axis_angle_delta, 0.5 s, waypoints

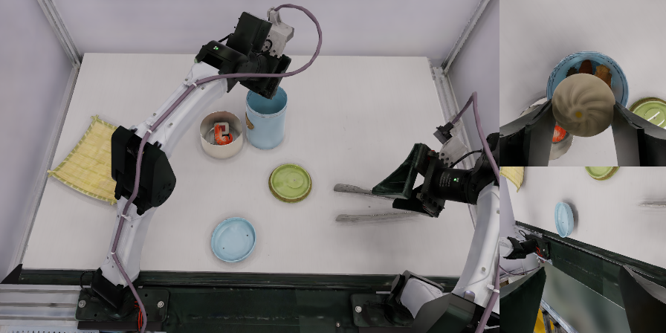R 175 -248 237, 45 63 -63, -1 -70 -71, 71. L 479 -8 213, 60 -40 -69, -57 -82 -1, 50. Camera -175 13 945, 50 2 -87, 2 -100 0

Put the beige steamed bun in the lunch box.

right position: 0.0 0.0 0.2; rotation: 0.36 -0.92 0.16 0.4
left position: 0.4 -0.6 -1.5; rotation: -0.37 0.63 0.68 1.0; gripper: 4.7
